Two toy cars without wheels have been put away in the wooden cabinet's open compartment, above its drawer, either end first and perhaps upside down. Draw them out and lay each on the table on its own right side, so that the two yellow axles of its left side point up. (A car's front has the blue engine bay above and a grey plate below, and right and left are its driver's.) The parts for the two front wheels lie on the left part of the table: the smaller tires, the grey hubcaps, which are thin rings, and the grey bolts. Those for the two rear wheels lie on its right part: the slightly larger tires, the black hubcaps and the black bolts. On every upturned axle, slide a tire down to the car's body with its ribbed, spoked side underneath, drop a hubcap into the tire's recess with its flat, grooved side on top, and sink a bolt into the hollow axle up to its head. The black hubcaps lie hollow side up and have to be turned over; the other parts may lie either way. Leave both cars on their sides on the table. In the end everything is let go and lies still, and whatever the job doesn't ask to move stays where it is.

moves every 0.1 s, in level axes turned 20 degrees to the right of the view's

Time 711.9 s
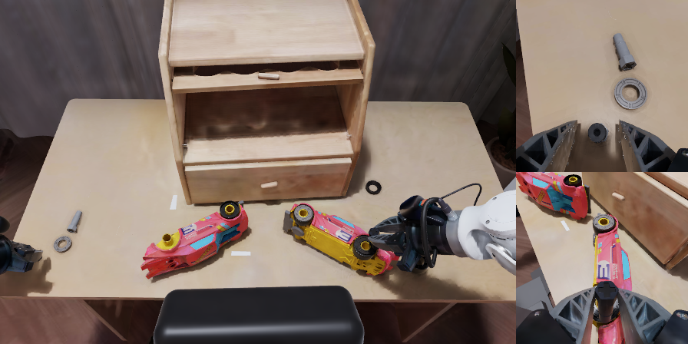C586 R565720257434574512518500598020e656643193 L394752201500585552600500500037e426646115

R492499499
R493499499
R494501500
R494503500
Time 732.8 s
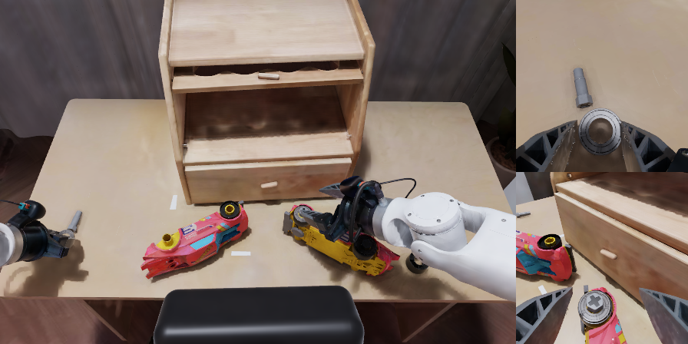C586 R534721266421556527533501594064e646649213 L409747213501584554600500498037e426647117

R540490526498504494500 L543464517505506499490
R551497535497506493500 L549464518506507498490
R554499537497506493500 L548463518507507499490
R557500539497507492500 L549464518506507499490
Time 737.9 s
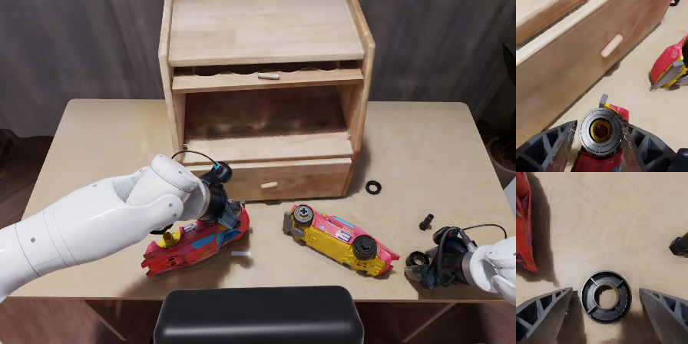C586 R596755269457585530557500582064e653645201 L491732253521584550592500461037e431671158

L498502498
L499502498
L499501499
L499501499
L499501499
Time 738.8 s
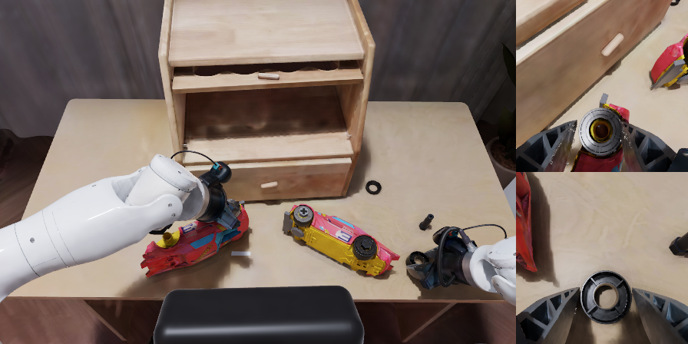C586 R596755269457585530557500582051e653645201 L491732253521584550592500461038e431670158

R500500500500500500460 L500501499500500500511
R500500500500500500460
R500500500500500500460
R500500500500500500460
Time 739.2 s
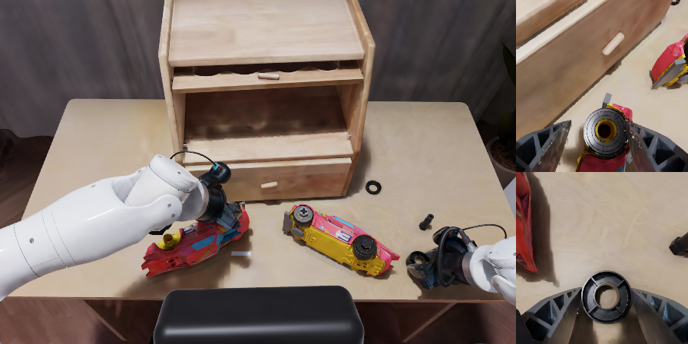C586 R596755269457585530557500582046e653645201 L490732253520584550592500461049e431670157

hold
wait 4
R500491500 L501492500500500500518
R500482500 L501483500500500500518
R492469510496502505490 L503472502504502495510
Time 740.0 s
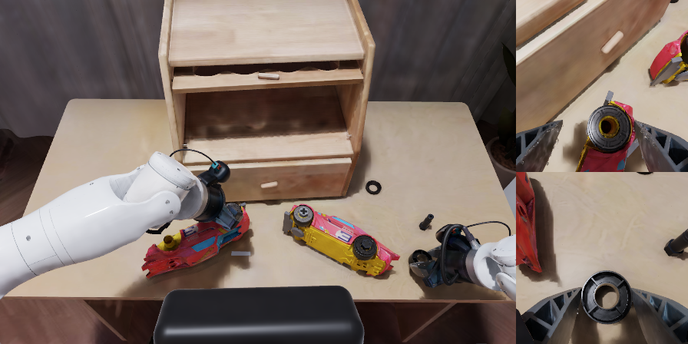C586 R596751269456585528557503582046e654644200 L491729252522585549592499461065e430669156

R484461519492504510490 L506466503508504491500e488477487
R479456532489505515490 L506470501511505487500e486476478
R475457537487506518490 L509474498513507484500
R475457541486508519490 L509478496513507482500
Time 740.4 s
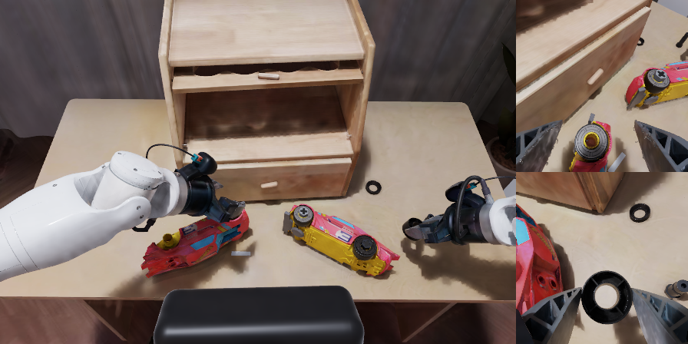C586 R586735279439577516559532574046e651646205 L494718251542569558587487452066e426662147

R474458540485508519490 L510477496514508481500
R471461529485507519490 L509477496514508481500
R467464517485507519490 L507478497513507481500
R462471497484507519490 L507478498514507481500
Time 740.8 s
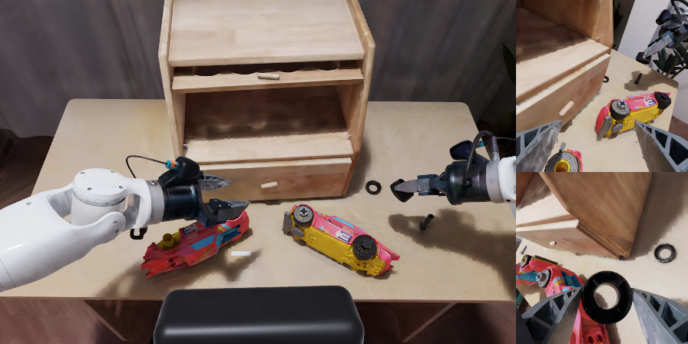C586 R574721288422562508554561558046e646649214 L498710249564545562576475440066e425661139

R457475483484507520490 L507478498514507482500
R454481470483506519490 L506479497514507482500
R454483464483506519490 L507478498514508481500
R453482462483506519490 L508478498513508481500
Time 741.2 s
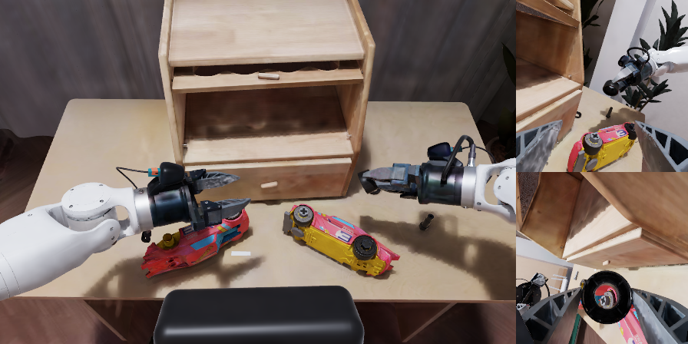C586 R553709278406534506534588532046e647650213 L502700247580508559558468425066e426666139

R453483462483505519490 L507478498514507481500e510525509
R452483462483505520490 L506480498513506483500e511526509
R453484462482505519490 L505482500511505485500
R452483460482505519490e497516501 L503485501508503489500
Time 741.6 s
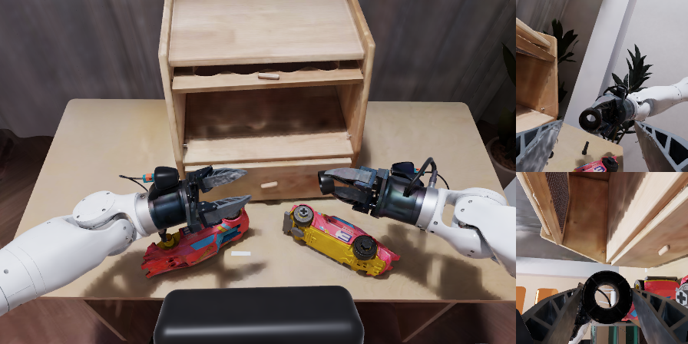C586 R534701265401507510508599506046e646653213 L505693245584480550543469415066e430674143

R451482461483505520490e494521502 L502490501505502493500
R457483464485504518490 L501493501504501496500
R463484469487504516490 L501495502
R474488478490503511490 L501496501
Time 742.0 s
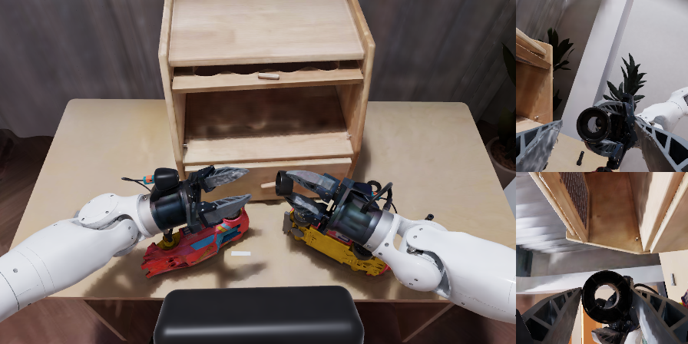C586 R517695253403486519484598487046e643661215 L505692245584475549541470414066e431676144

R481493482493501508490 L500496501
R491496492497500504490 L500496501
R497499495 L500495501
L501497501
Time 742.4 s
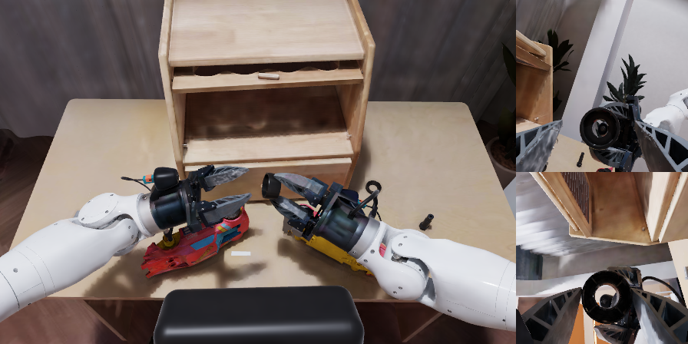C586 R514693250404482520479596483046e641664216 L505691246583474549541470414066e431677144

L501498501
hold
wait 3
L504501501
L508501503
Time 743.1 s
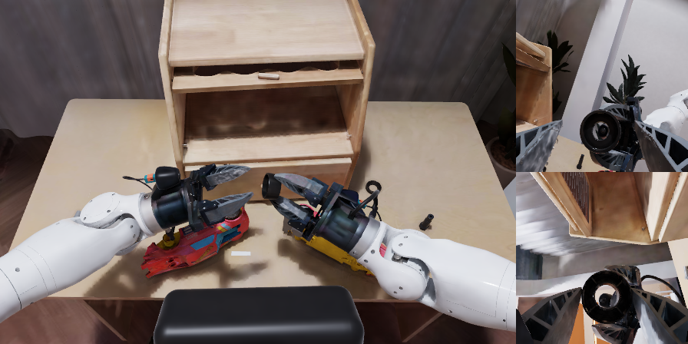C586 R514693250404482520479596482046e641663216 L506691246583473549541471414066e432677145

L513503505
L516505505
L515505505
L512505505
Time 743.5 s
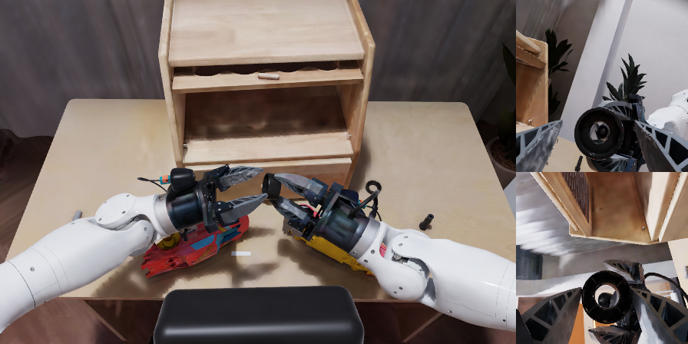C586 R514693250404482520479596482046e641663216 L512692248583473548541471413066e433679148

L509504503
L506503502
L503502501
hold
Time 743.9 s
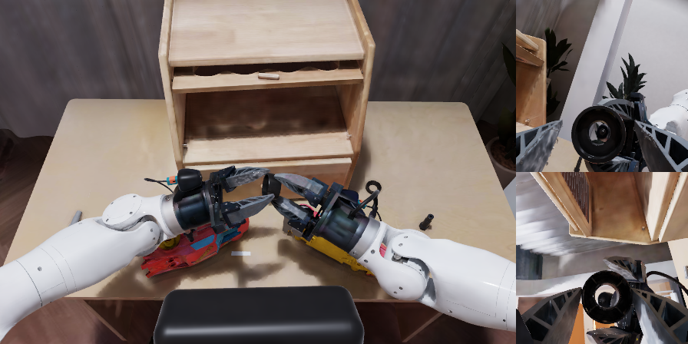C586 R514693250404482520479596482046e641663216 L514693249583473548541471413066e434680149

hold
hold
hold
L500500500499500501460
L500500500499500501460
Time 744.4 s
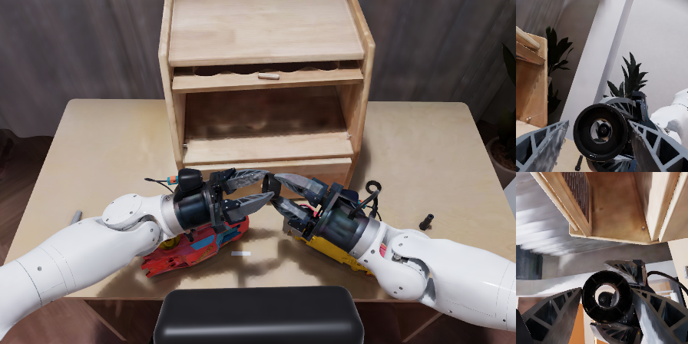C586 R514693250404482520479596482046e641663216 L514693249583474549541470414053e434680149

L500500499500501500460
L500500499500501500460
L500500499500500500460
L500500499500500500460
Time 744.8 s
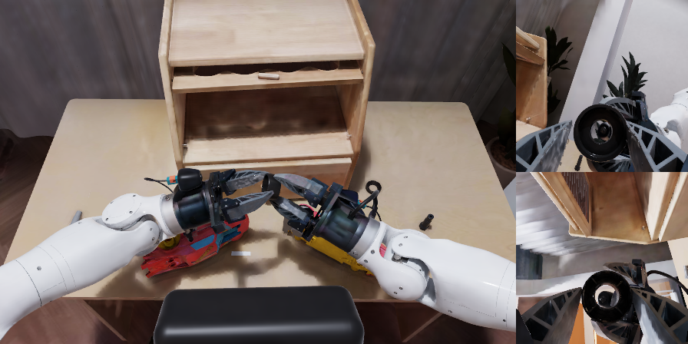C586 R514693249404482520479596482046e642663216 L514693249584474548541470414047e434680149

hold
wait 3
R500500500500501500520
R500500500500501500520
R500500501500500500517
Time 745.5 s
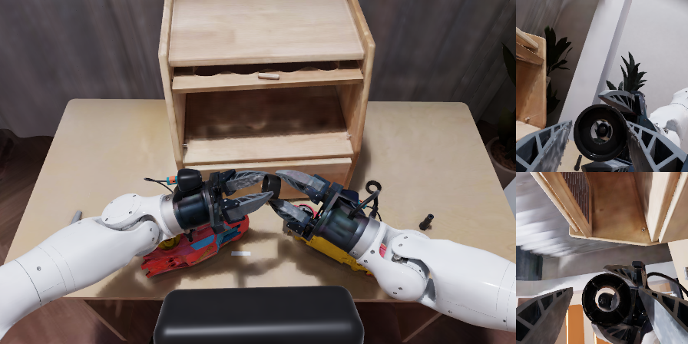C586 R514693250404482520479596483064e642663216 L514693249584474548540470413047e434680149

hold
hold
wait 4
R508503503 L492499497500500501490
R517505506 L484498493499500502490
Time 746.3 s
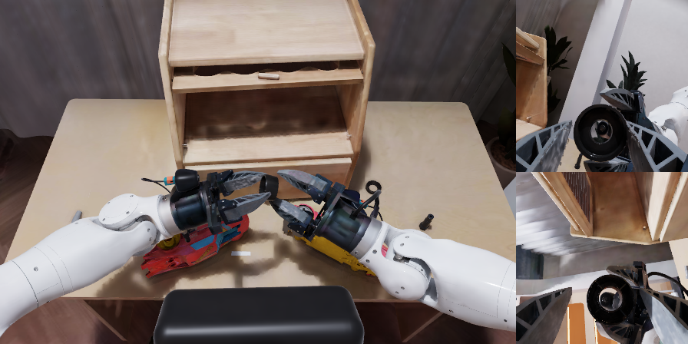C586 R516693250404482520478596482065e642662215 L512693248584475548541470414047e433678147

R530512516505499492500 L470505485496497509490
R538517523508498486500 L461511478494496515490
R545518532512498481500 L456517473491495520490
R546519534515496478500 L456520471490495523490
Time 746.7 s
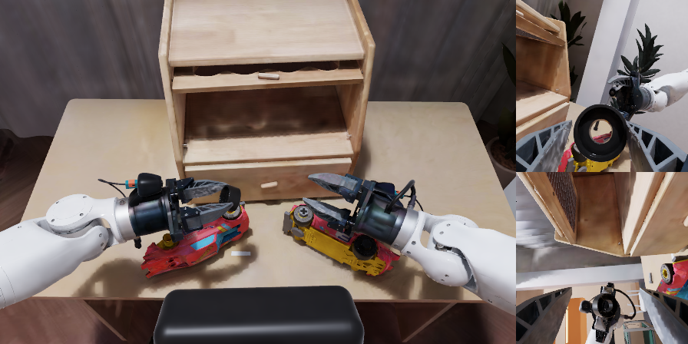C586 R531701259401501514500600495065e647655211 L495700239583501555553473420047e426665133

R548518538517496476500 L456521470490495524490
R548518539517497476500 L456522470490494524490
R548517539516497476500 L455522469490494524490
R547517538516496476500 L455522469490495523490
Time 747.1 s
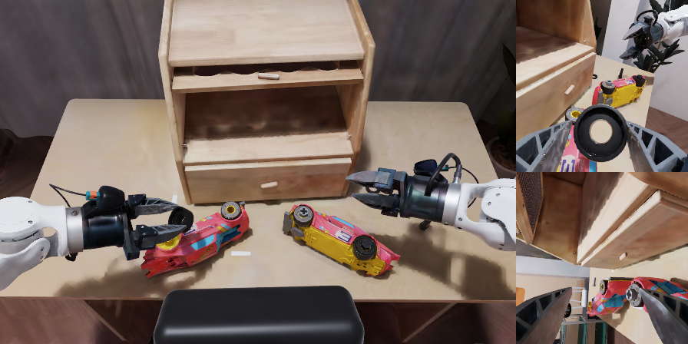C586 R551710273406533510535592519065e649650209 L475710226571539559568483429047e425648118

R548517538516496476500 L457523472490495523490
R548517538516497477500 L459524474490494524490
R543518538516496477500 L469523480491495521490
R537520537516496477500 L479522486493496517490
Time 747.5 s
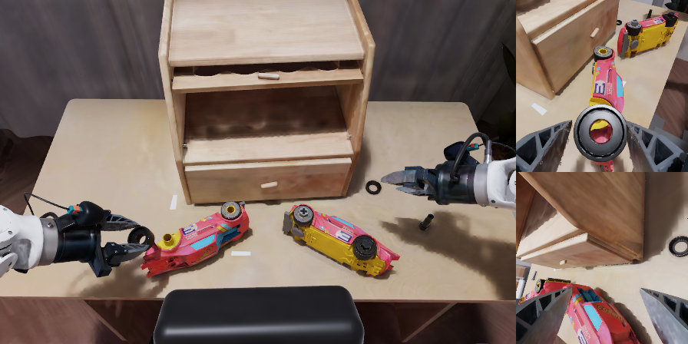C586 R570719288422561516561567542065e648650211 L459721216549567556577497436047e428639111

R520526535516496477500 L492518494496498510490
R507532534515496476500 L499515497498499504490
R489538531515495477500e479524523 L502509499
R481543532515495477500e473529525 L502504500
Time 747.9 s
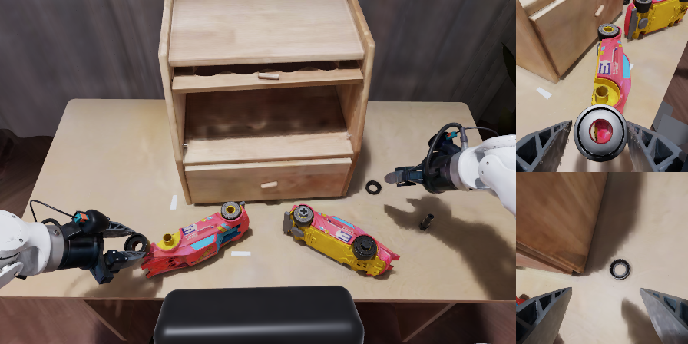C586 R572733303447580529576529558065e641656218 L458725215544571555578501438047e428639111

R476541524512495481500
R480534522511496483500
R488525516508497487500
R491518510505498491500
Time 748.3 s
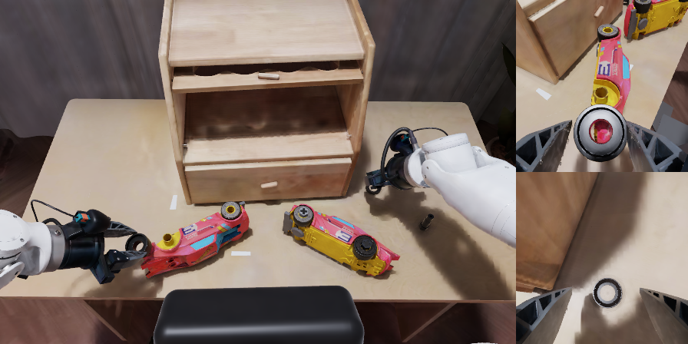C586 R565746311464585538576503564065e631664226 L458725215544571555578500437047e428639111

R497509506503500496500
R498503501
R502501500
R502501499
R502501499
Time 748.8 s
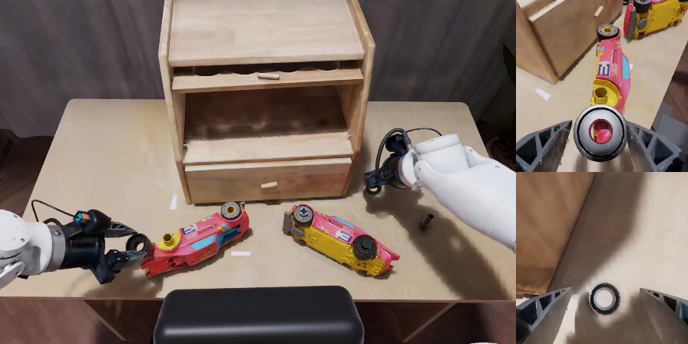C586 R564747312466585540576501564065e630665227 L459726215544571555578500437047e427640111

R501501500
hold
hold
R500504500500500500492 L501500501
R500507499500500500492 L502500503
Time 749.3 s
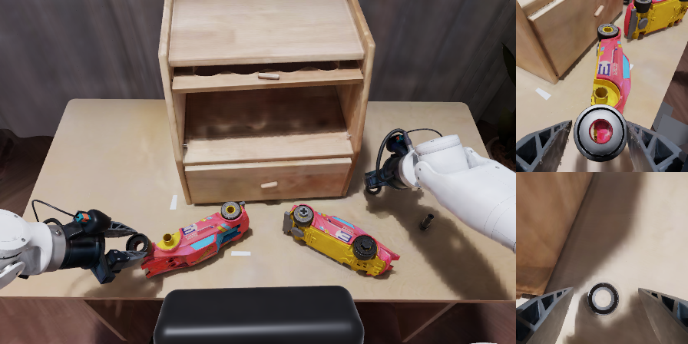C586 R564748312466585540577500564060e630665227 L459726215544571555578500437047e427640111

R499508499499499499495 L503500504
R499507499 L503499504
R500506500 L502499504
R500507500 L502499504
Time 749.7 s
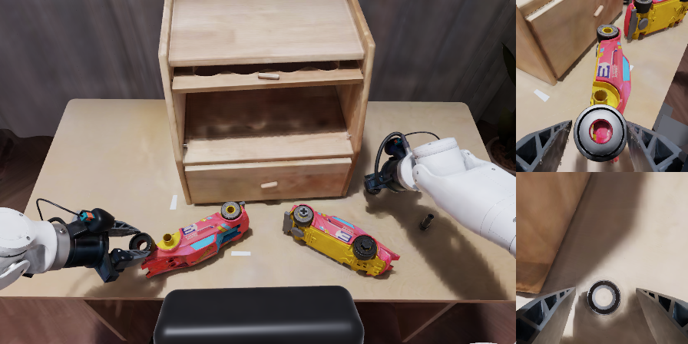C586 R564750312466585540576500565058e629666227 L460726216544571555578500437047e427641112

R499508500 L502499503
R499508499 L501499503
R500508500 L502499504
R500508499 L502499504
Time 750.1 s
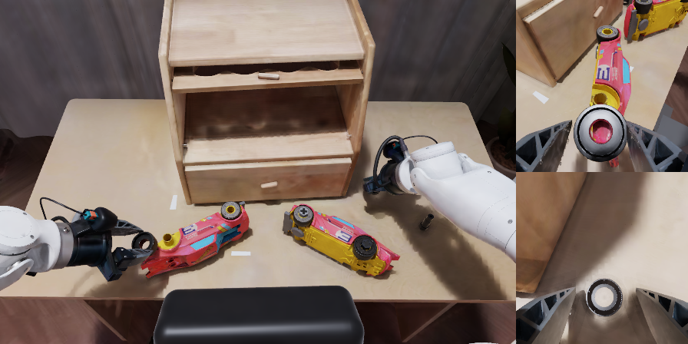C586 R564753312466585539576500565058e628667228 L461726217544571555578500437047e427642113

R499508499 L502499504
R499508500 L502499504
R499508500 L503499505
R500507500 L502499505
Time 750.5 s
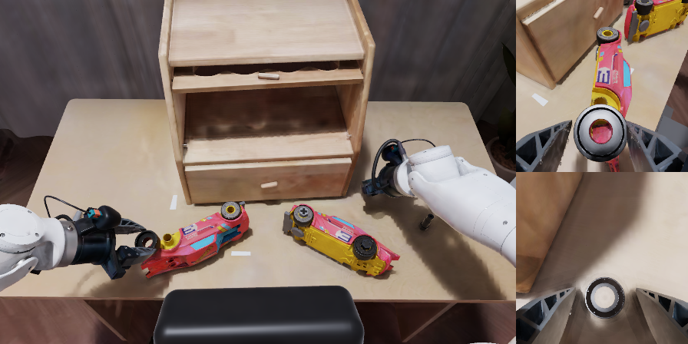C586 R564756312466585539576500565058e627668228 L462726219544571555578500437047e426643114

R500505499 L503499505
R500505499 L503499506
R499504499 L503499505
R499502499 L503499506
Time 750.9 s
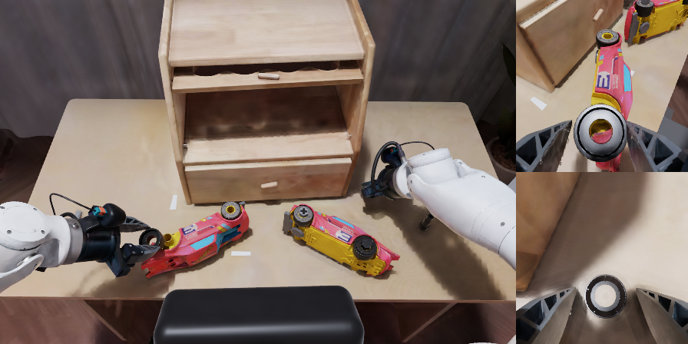C586 R564758312466585539576500565058e626669228 L463727220544571555578500437047e426644115

L504500507
L504499506
L503499505
L503499506
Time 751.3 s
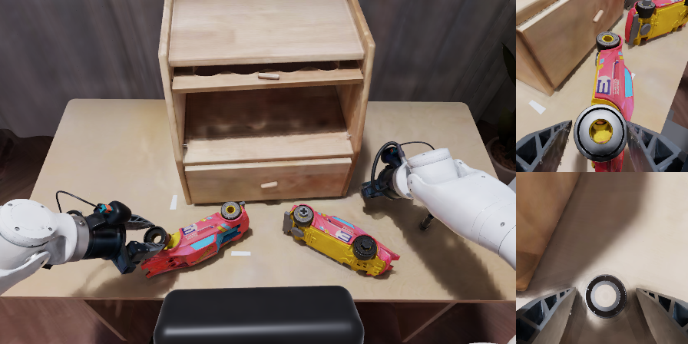C586 R564758312466585539576500565058e626669228 L464727222544571555578500437047e426646116

L503499505
L503499506
L504500507
L503499505
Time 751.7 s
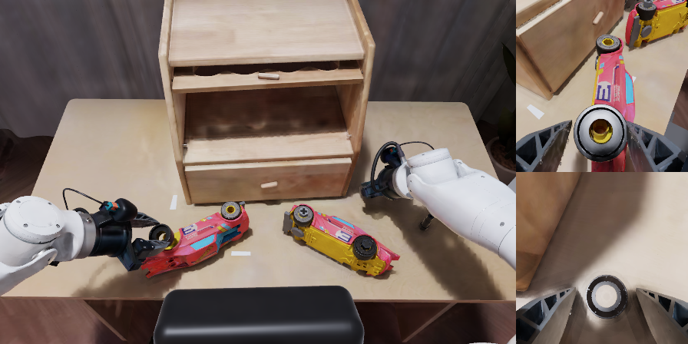C586 R564758312466585539576500565058e626669228 L466727224544571555578500437047e425648118

L501500503
L500502502
L500503502
L500503501
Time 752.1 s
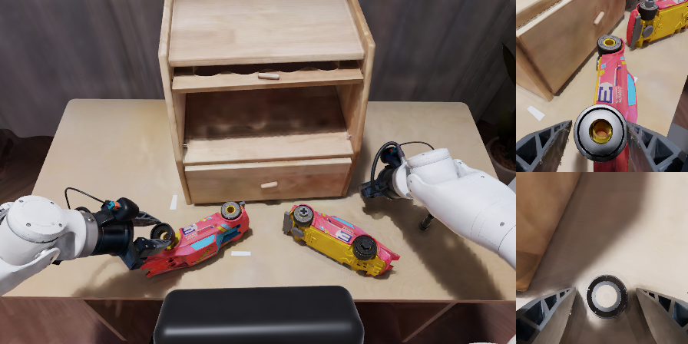C586 R564758312466586539576500565058e626669228 L466728225544571555578500437047e425648119

L501503500
L501503501
L502502501
L502501502
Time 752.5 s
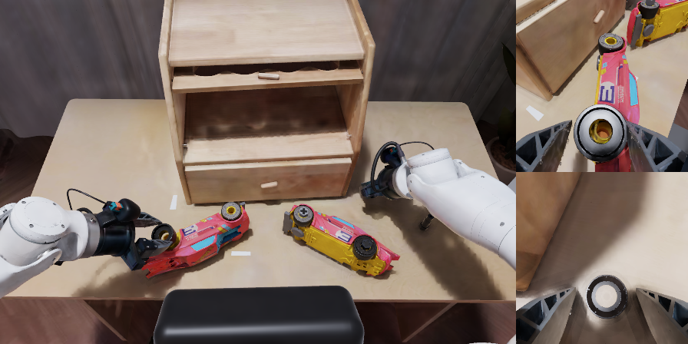C586 R564758312466586539576500565058e626669228 L466729226544571555578501437047e425649120

L502500502499500501490
L502500502497500502490
L502501501495500504490
L503501501493501505490
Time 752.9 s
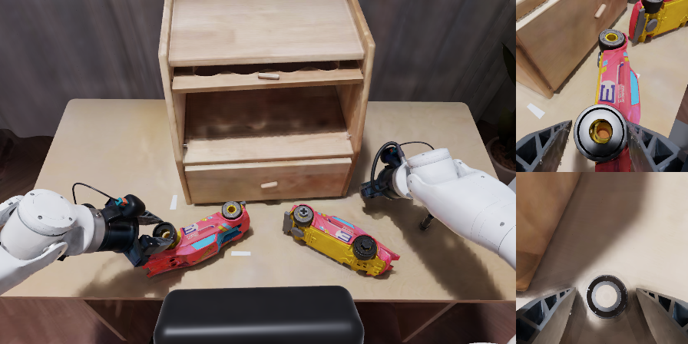C586 R564758312466586539576500565058e626669228 L466729227540576551578501438047e425651122

L503501500492501506490
L503501500492500506490
L502503500493500505490
L501504500494501505490
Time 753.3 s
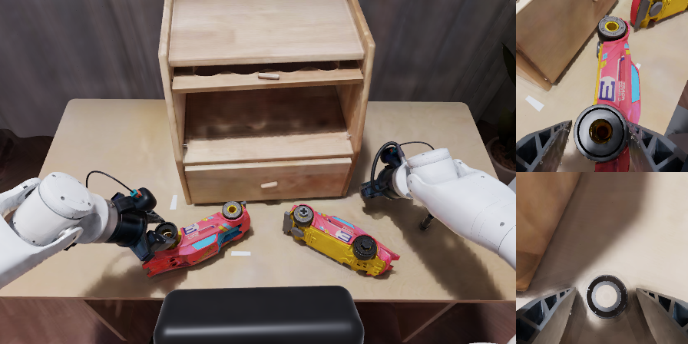C586 R564758312466586539576500565058e626669228 L467729227534584543578501437047e424653126

L501506498496500503490
L500500500500500500490
L500500500
hold
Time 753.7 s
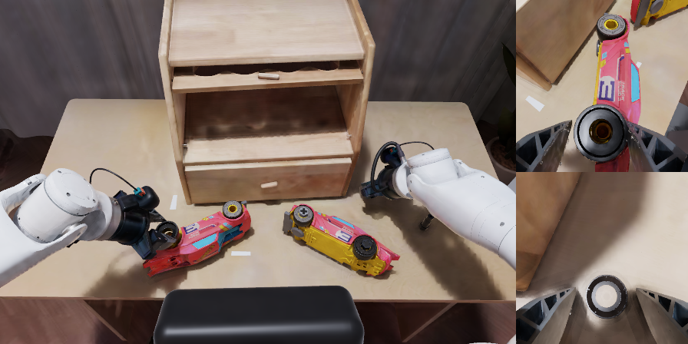C586 R564758312466586539576500565058e626669228 L467729227533584542578501437047e424654127

hold
hold
R500500500500500500460 L499499499499500501490
R500500500500500500460 L499498498
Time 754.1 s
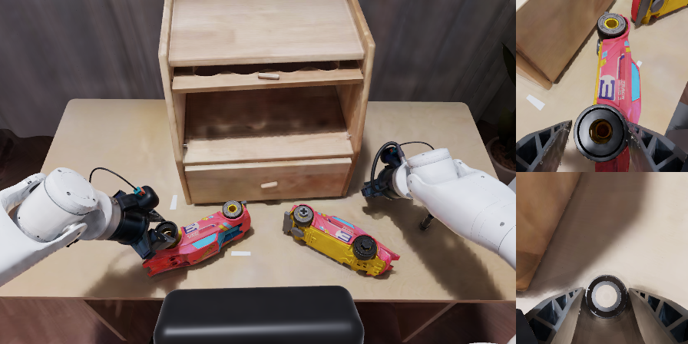C586 R564758312466586539576500565040e626669228 L467729227532585542578501437047e424654127

R500500500500500500460 L500496498
R500500500500500500464 L501495497499499500490
R500500500500500500464 L501495498
R500500500500500500464 L501495499
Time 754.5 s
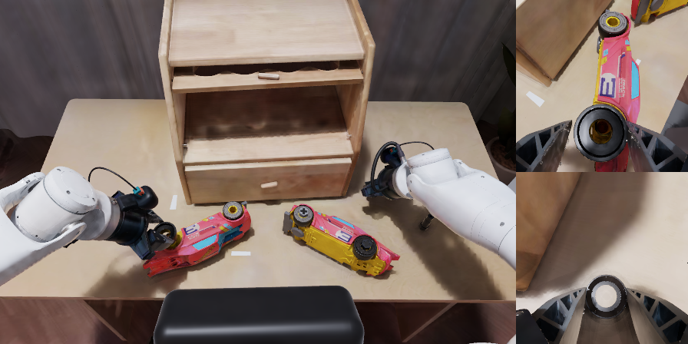C586 R564758312466586539576500565037e626669228 L467728226532586541578500438047e424653127

L501497500
L501498500
L501498500
L502498500
L501498501
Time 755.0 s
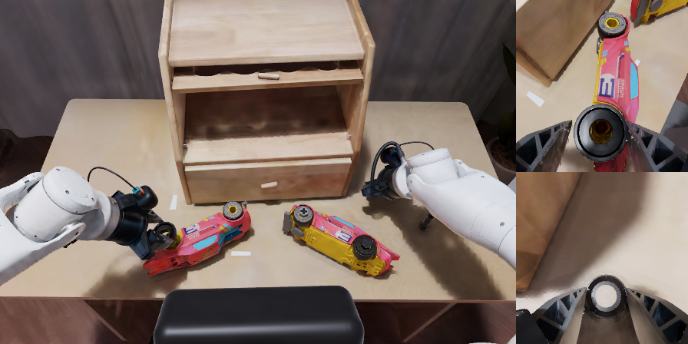C586 R564758312466586539576500565037e626669228 L467727226532586541578501438047e424653126

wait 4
L500501500
hold
L500503500
L500504500
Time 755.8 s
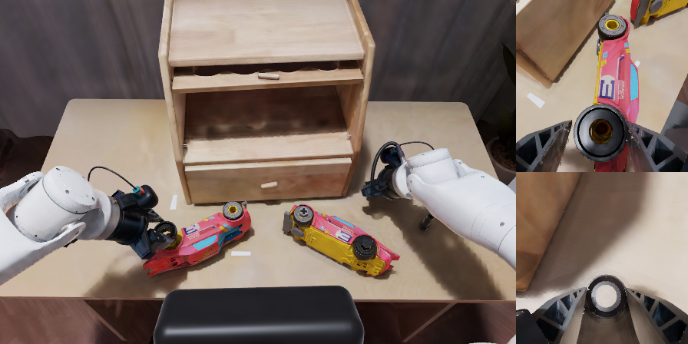C586 R564758312466586539576500565037e626669228 L467727226532585541578501438047e424653127

L500504500
L500504500
L499505499
L499506499
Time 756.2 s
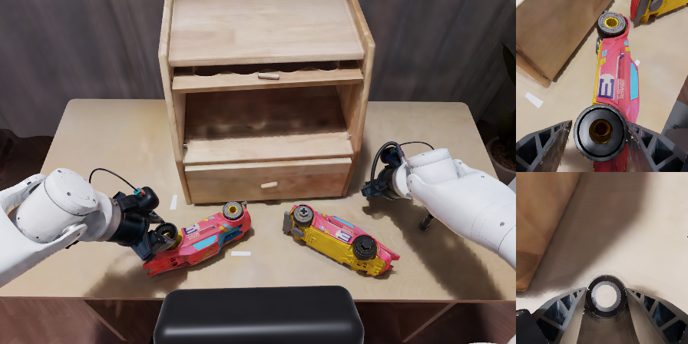C586 R564758312466586539576500565037e626669228 L467729226532585541578501438047e424654127

L499506500
L499507499
L500500500
L500500500500500500490
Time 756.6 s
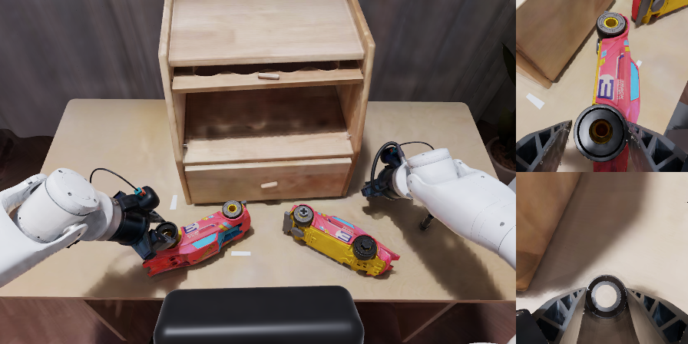C586 R564758312466586539576500565037e626669228 L467729227532585542578501438047e424654127

hold
hold
hold
hold
L499500499
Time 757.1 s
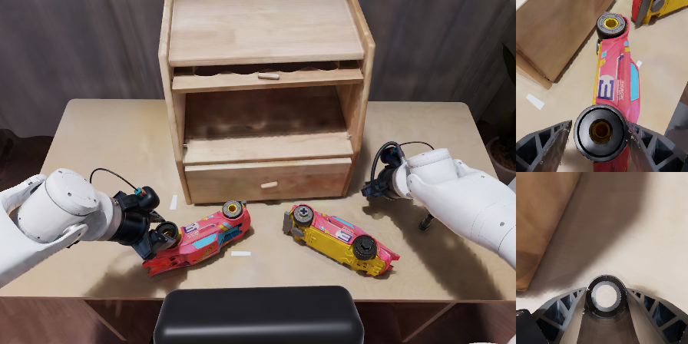C586 R564758312466586539576500565037e626669228 L467729227532585542578501438047e424654127

L500499500
L500498500499500500490
L501497500
L502497501
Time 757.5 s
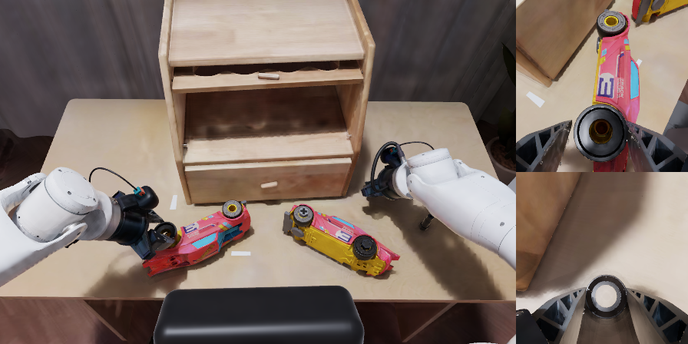C586 R564758312466586539576500565037e626669228 L467729227532586541578501438047e424654127

L502497501
L502497501
L501498501
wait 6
L501500501
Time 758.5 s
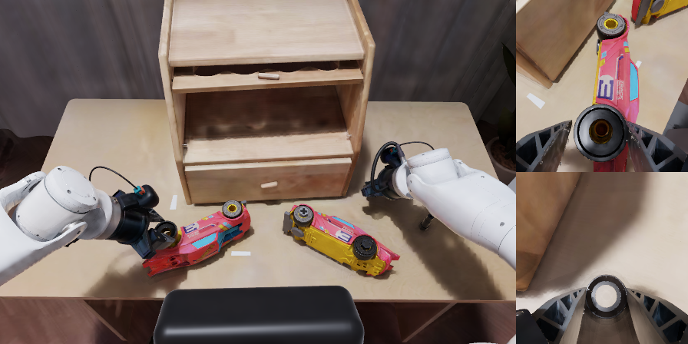C586 R564758312466586539576500565037e626669228 L467728227532585541578501438047e424654127

L501501501
L500502501
L500503501499500500490
L499505500
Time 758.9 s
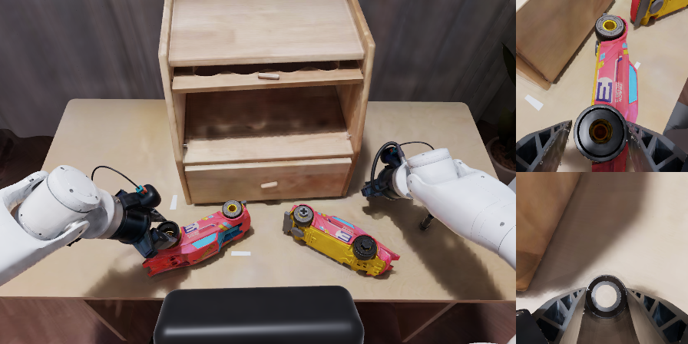C586 R564758312466586539576500565037e626669228 L468728227532585541578500438047e424654128

L499505500
L499506500
L499507500
L499507498
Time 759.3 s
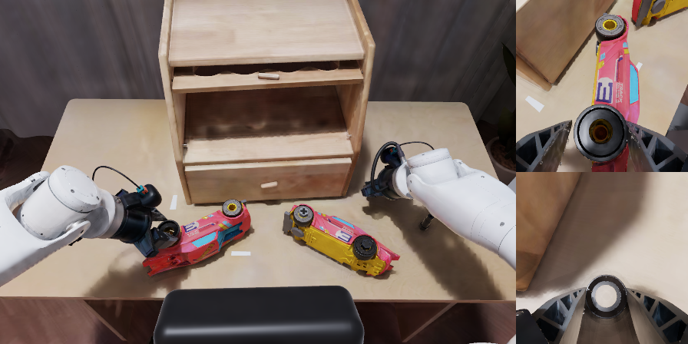C586 R564758312466586539576500565037e626669228 L468729228533585541578501437047e424655128

L500500500500500500490
hold
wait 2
L500500500
L500498500
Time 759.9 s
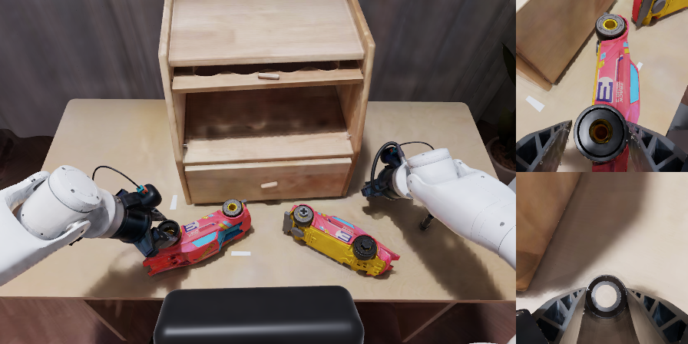C586 R564758312466586539576500565037e626669228 L467729228532585541578501438047e424655128

L500497500
L500496500
L499497500
L498498500
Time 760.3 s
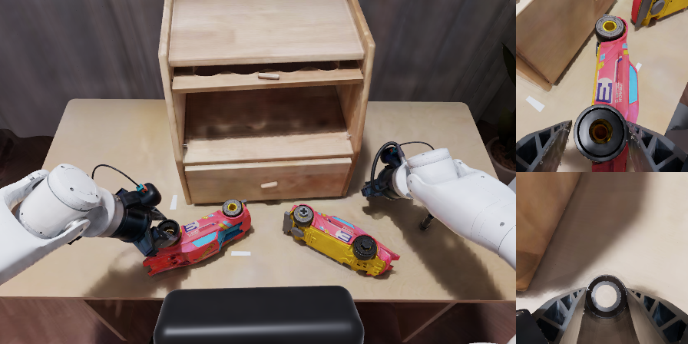C586 R564758312466586539576500565037e626669228 L468728228533585541578500437047e424655128

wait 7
L500501500
hold
L500503499
L500504500
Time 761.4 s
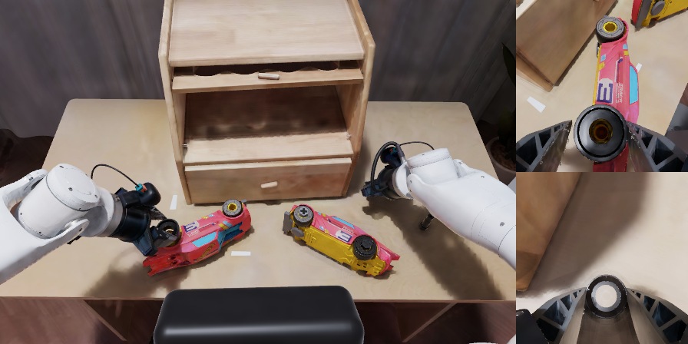C586 R564758312466586539576500565037e626669228 L467728228533585541578501437047e424655128

L500505499
L500506500
L500506500
L500506500
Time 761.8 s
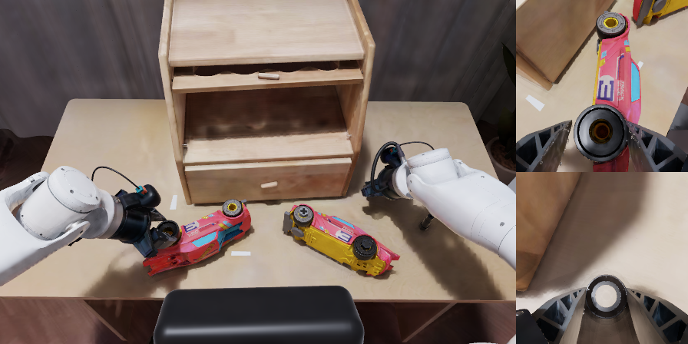C586 R564758312466586539576500565037e626669228 L467730228532585541578501437047e424655128

L501506500
L501505500
L501503499
hold
